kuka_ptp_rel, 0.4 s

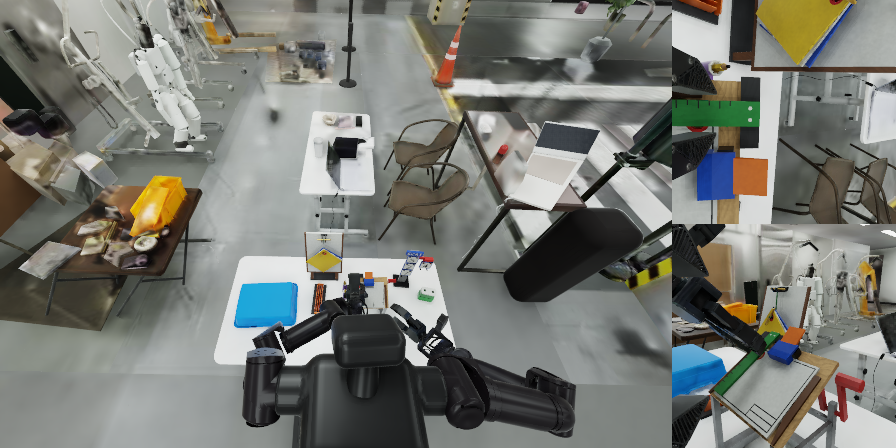R joints 29 -76 27 -123 -129 -9 24, 339 -182 295, 71 65 -26, -17 -20 -96, 98. L joints -28 17 -63 -97 69 18 65, 483 -46 222, 72 -10 -68, -2 -99 12, 36. Camera -81 67 1420, 62 -1 -79, 1 -100 2

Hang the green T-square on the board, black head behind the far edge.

R: GRIP(97.7)
L: PTP_REL {A1 1.35, A2 2.27, A3 -0.13, A4 -6.97, A5 1.20, A6 1.02, A7 4.52}
L: GRIP(37.3)
